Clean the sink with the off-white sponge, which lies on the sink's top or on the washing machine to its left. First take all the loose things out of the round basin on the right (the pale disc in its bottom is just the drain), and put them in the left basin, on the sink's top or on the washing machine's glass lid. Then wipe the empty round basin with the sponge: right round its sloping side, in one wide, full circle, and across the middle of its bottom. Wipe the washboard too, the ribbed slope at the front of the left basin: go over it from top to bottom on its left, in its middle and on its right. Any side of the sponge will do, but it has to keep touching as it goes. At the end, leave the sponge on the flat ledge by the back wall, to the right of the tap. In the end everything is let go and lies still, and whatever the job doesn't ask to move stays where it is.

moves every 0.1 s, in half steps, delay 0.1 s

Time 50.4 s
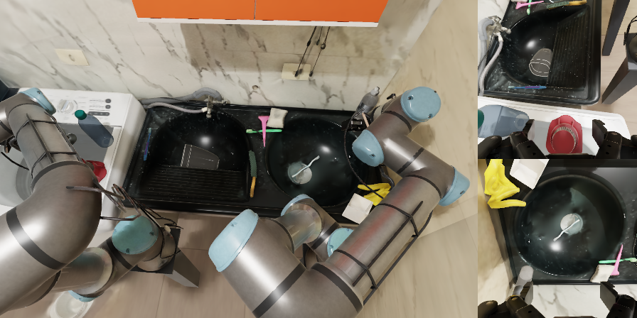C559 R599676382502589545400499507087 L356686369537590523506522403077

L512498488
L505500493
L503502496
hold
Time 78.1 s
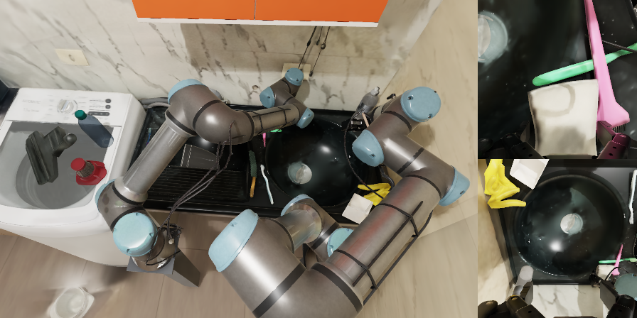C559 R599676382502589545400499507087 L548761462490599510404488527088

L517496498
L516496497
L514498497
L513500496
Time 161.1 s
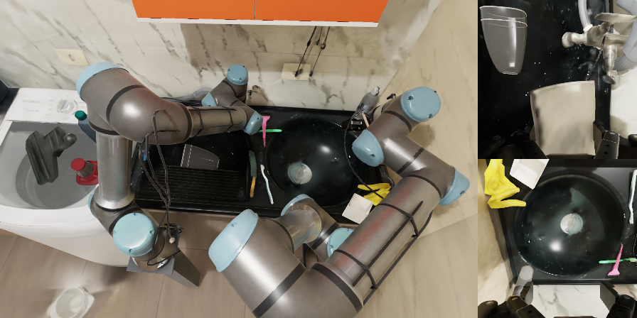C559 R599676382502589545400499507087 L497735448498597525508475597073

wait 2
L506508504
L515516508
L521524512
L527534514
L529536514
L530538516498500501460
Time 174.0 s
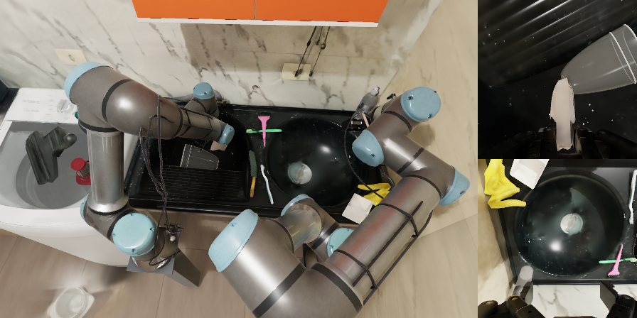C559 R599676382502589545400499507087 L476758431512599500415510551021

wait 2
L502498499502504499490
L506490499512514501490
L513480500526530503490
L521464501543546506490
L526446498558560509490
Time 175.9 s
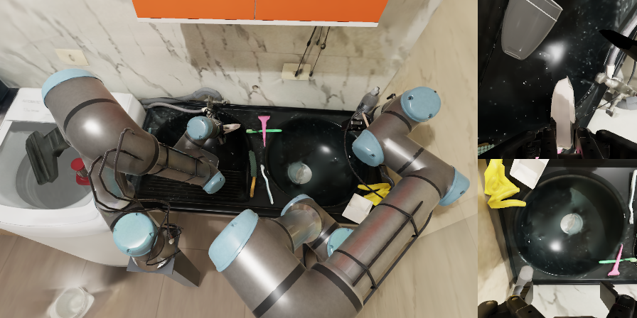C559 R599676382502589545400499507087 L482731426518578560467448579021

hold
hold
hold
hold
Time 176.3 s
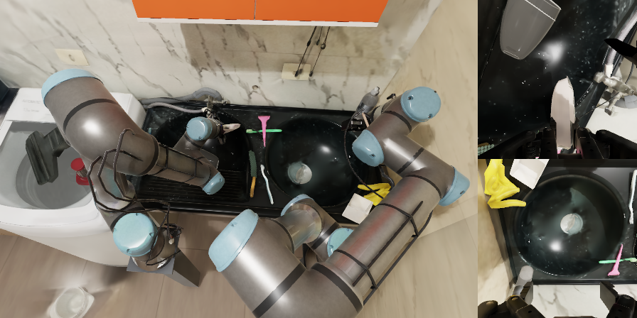C559 R599676382502589545400499507087 L482731426519578560468447578021

L504502504500502500490
L519504515504508498490
L536506533508518498490
L557510552513530496490
L576514572522540496490
L588518588531550496490
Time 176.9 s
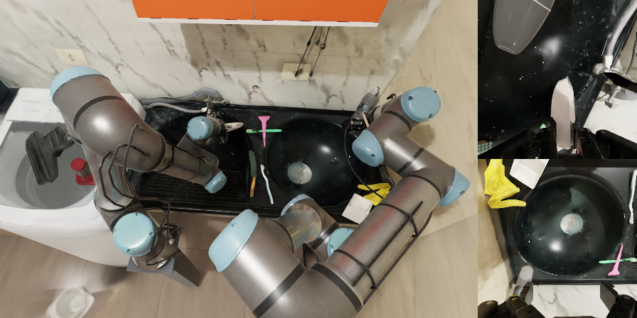C559 R599676382502589545400499507087 L486731429523576561473445579021

L593524599541558498490
L589528603551562499490
L579534602561564501490
L566540592569564504490
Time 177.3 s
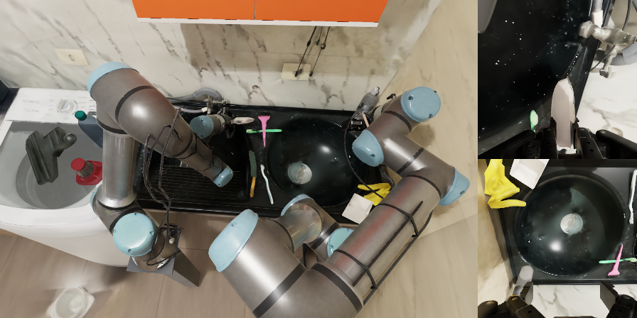C559 R599676382502589545400499507087 L497733441539565565489433574021

L549544581575562508490
L530548565577556511490
L515548548575548512490
L503546532571540512490
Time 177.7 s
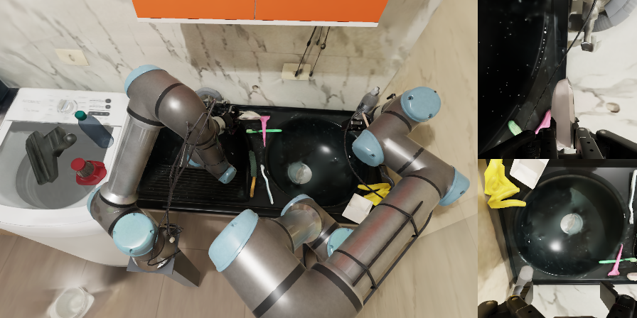C559 R599676382502589545400499507087 L504738451556546569508415551021

L494540519559532511490
L491532509545522509490
L491522504529514506490
L494514501517508503490
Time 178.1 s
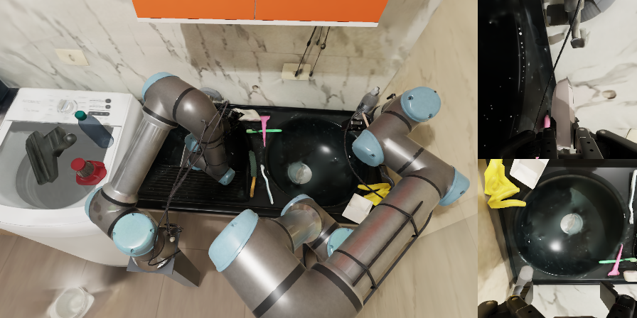C559 R599676382502589545400499507087 L505742454564531570518405526021

L496508502509504500490
L496504502
L498504501
hold
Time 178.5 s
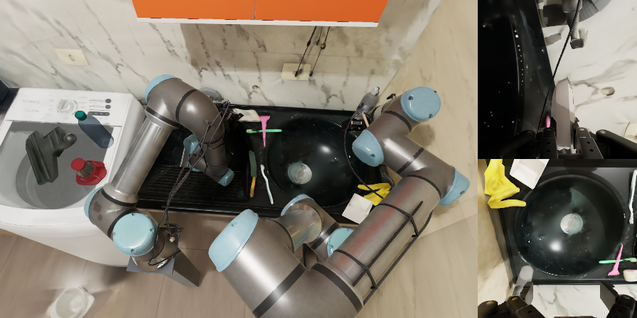C559 R599676382502589545400499507087 L504744454566528570519404520021

hold
hold
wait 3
L504494503499500503490
L515480504502500508490
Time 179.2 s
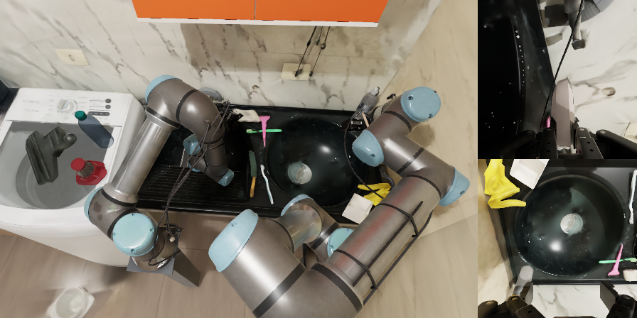C559 R599676382502589545400499507087 L504744454566527570519404520021

L531456509503498516490
L551430508506498526490
L567404505510498538490
L578378495514498547490
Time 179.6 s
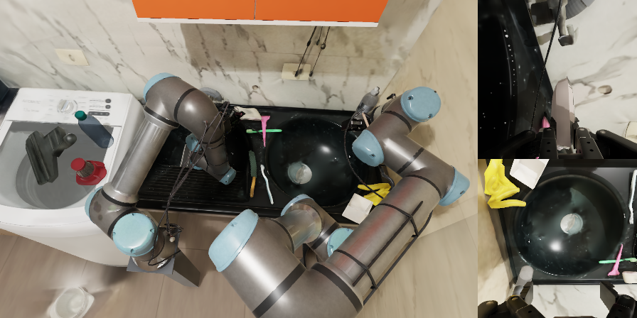C559 R599676382502589545400499507087 L507740455563531571524405519021

L581358483517500556490
L576340465520500564490
L566330448523502569490
L550324433524504571490
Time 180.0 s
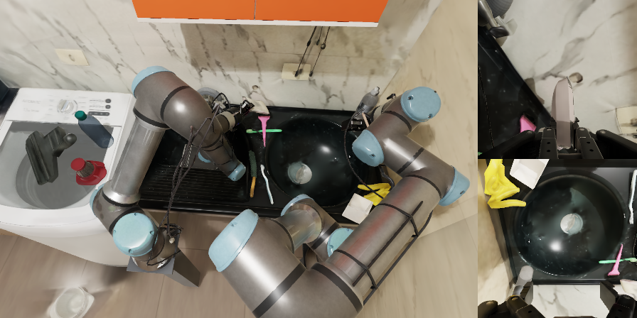C559 R599676382502589545400499507087 L516724454555539573544411514021

L532324420525506573490
L515330412524506571490
L499344411524508566490
L488362417523508560490
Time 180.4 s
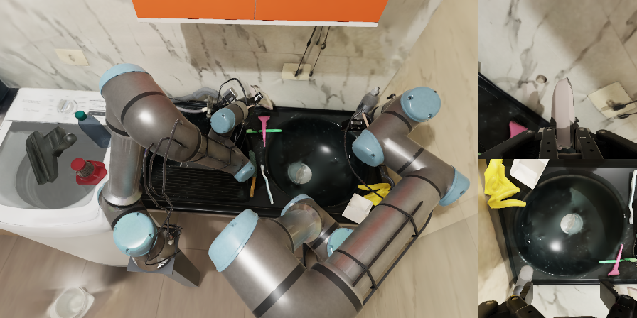C559 R599676382502589545400499507087 L521704446544547577569428505021

L483386430520506550490
L482416446514506538490
L488446466510504524490
L492468479504502513490
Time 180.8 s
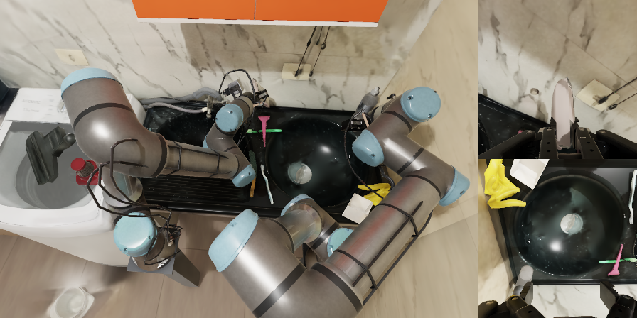C559 R599676382502589545400499507087 L519688436535549580584445497021

L496482488504502507490
L499492494
L500496496
L501498497
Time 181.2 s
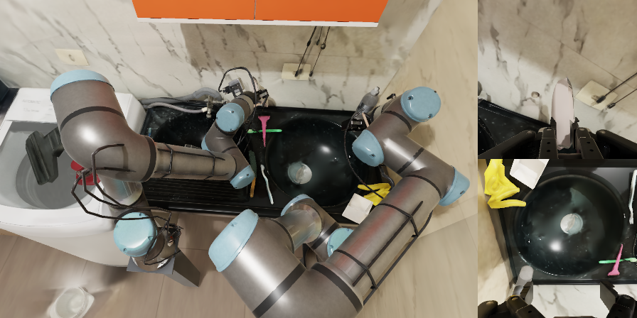C559 R599676382502589545400499507087 L519687435534549580585448496021

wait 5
L501502502
L506510508498498505490
L512524516496498515490
L520540526494498525490
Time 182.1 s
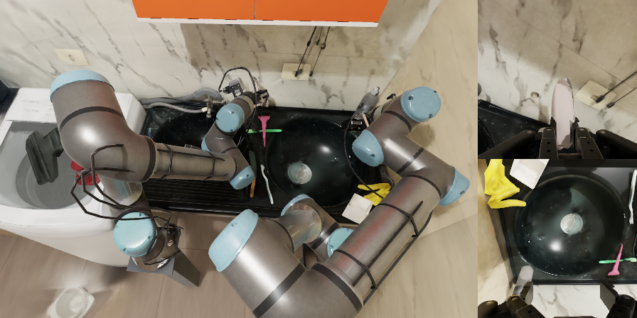C559 R599676382502589545400499507087 L519687435533549580586449496021

L525556537492500538490
L529570546491500549490
L532584556489500559490
L530594561486502567490
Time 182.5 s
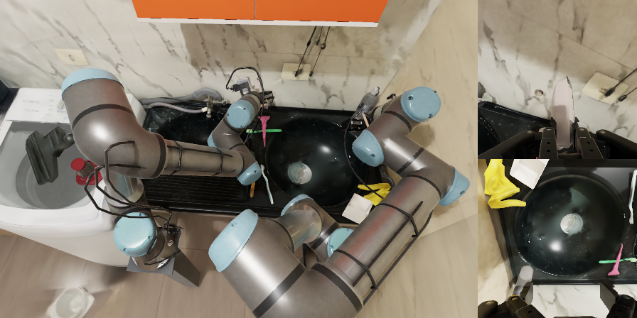C559 R599676382502589545400499507087 L523694440524557579593464498021

L530604565483502575490
L524610566480504581490
L519614566478506587490
L512614565478508591490
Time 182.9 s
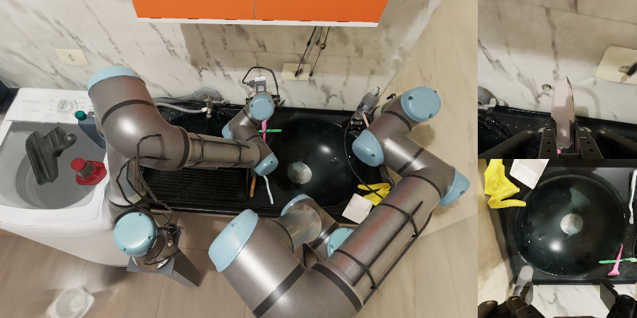C559 R599676382502589545400499507087 L526705446508566575599490498021

L505612564474510593490
L499608561473512594490
L493604557471512595490
L485596552470514593490
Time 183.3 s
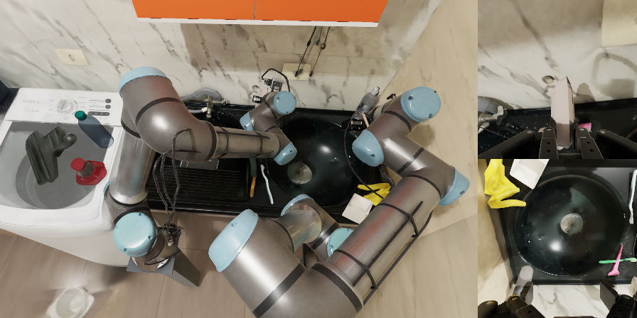C559 R599676382502589545400499507087 L527718454484572568596527493020

L481588547469514591490
L478578542467514587490
L477570538469514582490
L477560534468514576490
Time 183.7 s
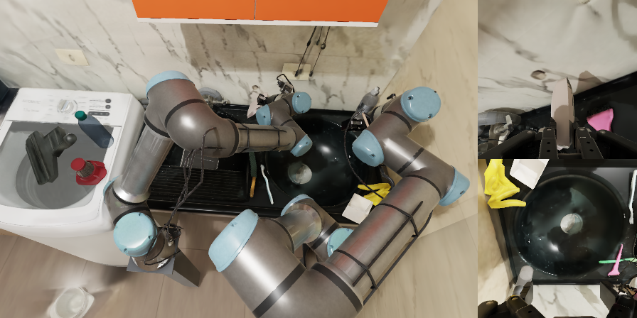C559 R599676382502589545400499507087 L526729460461569560578559482020

L475552530471514568490
L477544527472512561490
L479536521476512552490
L482528518480508541490
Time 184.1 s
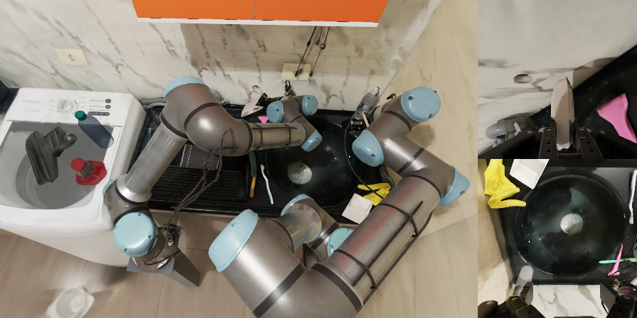C559 R599676382502589545400499507087 L523736463443562555555578469020

L487520513486506529490
L491512509492504520490
L494506505495502512490
L496504504496502506490
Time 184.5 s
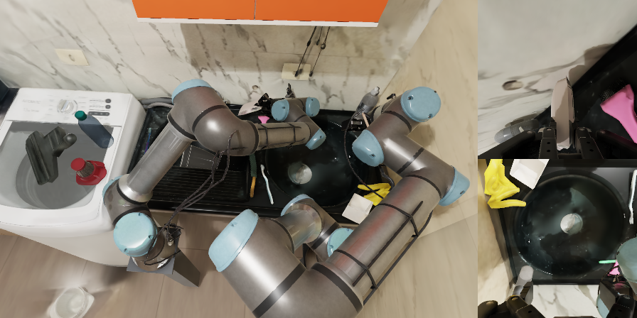C559 R599676382502589545400499507087 L522738465438558553544582463020

L497502504
L496502502
hold
hold
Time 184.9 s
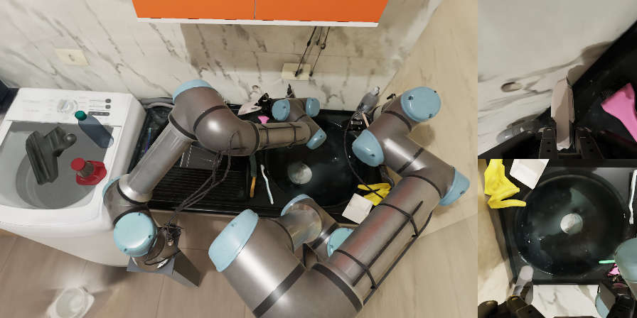C559 R599676382502589545400499507087 L521738465437557553543582462020

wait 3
L497512499
L495524498
L493534499
L490542498
